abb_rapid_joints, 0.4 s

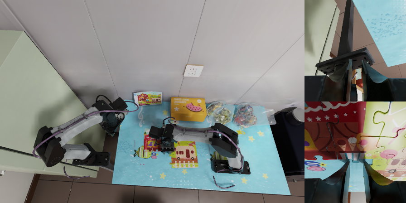R joints 74 121 84 -54 -1 71, 64 -34 13, -2 -2 -100, 7 -100 2, 22. L joints -40 76 56 -70 0 -12, 127 284 116, 0 0 -100, -47 -89 0, 16. Camera -126 46 1001, 47 2 -88, 6 -100 1
T_ROB_R: MoveAbsJ [74.3,120.8,83.7,-54.2,-0.9,70.7], vmax, fine, tool0;
T_ROB_R: g_MoveTo 21.9;
T_ROB_L: MoveAbsJ [-39.9,76.2,56.4,-70.5,0.1,-12.1], vmax, fine, tool0;
T_ROB_L: g_MoveTo 16.1;

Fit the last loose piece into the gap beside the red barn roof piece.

T_ROB_R: MoveAbsJ [77.3,112.4,88.5,-63.7,9.7,74.2], vmax, fine, tool0;
T_ROB_R: g_MoveTo 41.2;
T_ROB_L: g_MoveTo 15.5;
